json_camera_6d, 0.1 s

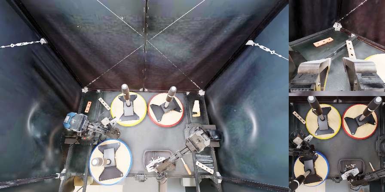R 75 522 1099, -12 25 96, 92 -35 20, 19. L -329 182 1134, -59 -49 64, 75 -63 22, 19. Camera 1240, 2 -43 -90
{"right": {"position": [0.075, 0.522, 1.099], "rotation": [-0.384, -0.905, 0.185, 0.916, -0.348, 0.199], "gripper": 0.019}, "left": {"position": [-0.329, 0.182, 1.134], "rotation": [-0.291, -0.607, -0.739, 0.749, -0.625, 0.218], "gripper": 0.019}}

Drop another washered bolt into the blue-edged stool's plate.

{"right": {"position": [0.076, 0.524, 1.106], "rotation": [-0.383, -0.904, 0.187, 0.917, -0.349, 0.191], "gripper": 0.019}, "left": {"position": [-0.329, 0.182, 1.134], "rotation": [-0.292, -0.607, -0.739, 0.748, -0.626, 0.219], "gripper": 0.019}}
